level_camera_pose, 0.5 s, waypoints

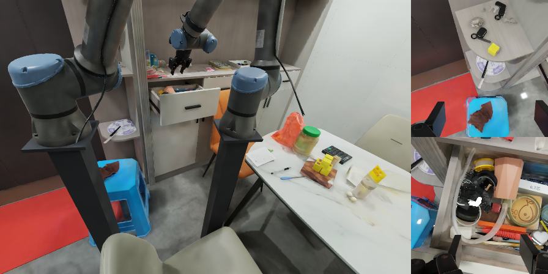R -135 303 1067, -28 91 30, 72 0 69, 61. L -567 -51 840, -11 86 49, 97 -1 23, 87. Camera 620, 6 57 82, 99 -11 0
R466576517472591530572500569061 L358487460489586549597499523087

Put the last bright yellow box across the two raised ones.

R422571506458588524550500587060
